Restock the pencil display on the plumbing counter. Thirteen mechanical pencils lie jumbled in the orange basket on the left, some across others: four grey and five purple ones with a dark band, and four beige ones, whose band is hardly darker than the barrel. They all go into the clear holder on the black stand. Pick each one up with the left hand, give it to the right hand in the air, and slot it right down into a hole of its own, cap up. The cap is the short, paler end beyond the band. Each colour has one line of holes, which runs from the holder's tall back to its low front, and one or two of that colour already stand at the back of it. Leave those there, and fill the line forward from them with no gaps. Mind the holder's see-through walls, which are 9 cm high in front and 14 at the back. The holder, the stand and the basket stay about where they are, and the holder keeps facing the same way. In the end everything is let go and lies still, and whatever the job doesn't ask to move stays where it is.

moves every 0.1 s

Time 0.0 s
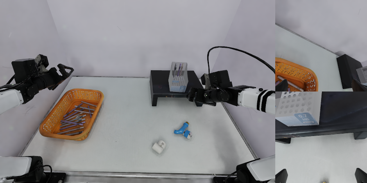C541 R577628386481572567597525501094 L412599396530532590577437496095

R500487500 L503508492495501506500
R500474500 L505517485490503513500
R499457503501498499500 L509528469481507524500
R497439508504497499500 L509531456477510533500
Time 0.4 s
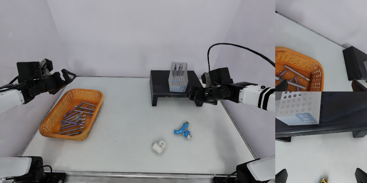C541 R577624386481573565597524500094 L414607391530547583583445502095

R491434519506489495500 L505526443475515540500
R486439525507481489500 L500523434474518543500
R481448533508473484500 L493521430474520541500
R478459536508468480500 L489520430474521539500
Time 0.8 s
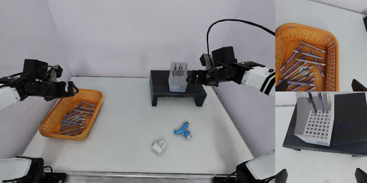C541 R573605396476569569597516517094 L417614375521574564597477495095

R481470528506471482500 L487514441479517531500
R486475520506475486500 L488508453484514524500
R492483508504484491500 L490501470491509516500
R497488502503490495500 L493495484496506510500
